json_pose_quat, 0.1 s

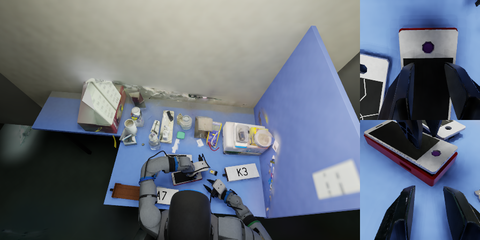R 200 -101 38, 52 73 -44, 81 -58 0, 29. L 245 -30 49, 9 -28 -96, -96 -29 0, 31. Camera 6 42 1026, 50 2 -87, 8 -100 2
{"right": {"position": [0.200, -0.101, 0.038], "rotation": [0.243, -0.755, -0.386, -0.471], "gripper": 0.029}, "left": {"position": [0.245, -0.030, 0.049], "rotation": [0.087, 0.794, -0.590, 0.118], "gripper": 0.031}}

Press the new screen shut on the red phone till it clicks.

{"right": {"position": [0.201, -0.100, 0.038], "rotation": [0.243, -0.755, -0.385, -0.471], "gripper": 0.030}, "left": {"position": [0.247, -0.041, 0.046], "rotation": [0.104, 0.788, -0.591, 0.138], "gripper": 0.030}}
